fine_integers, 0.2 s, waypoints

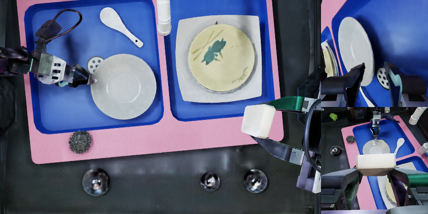R -28 -156 361, 19 74 -64, 97 -24 0, 35. L 60 174 43, -12 -73 -67, 12 66 -74, 32. Camera -2 0 859, -1 -1 -100, 0 -100 1
-2837,-15606,36128,-19338,-15137,-9058,3522,5987,17430,4347,-2449,-28014,12492,3162

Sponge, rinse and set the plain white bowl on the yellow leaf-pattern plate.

-2834,-15604,36147,-19338,-15120,-9061,0,5285,16297,2815,-2384,-27973,12360,2678
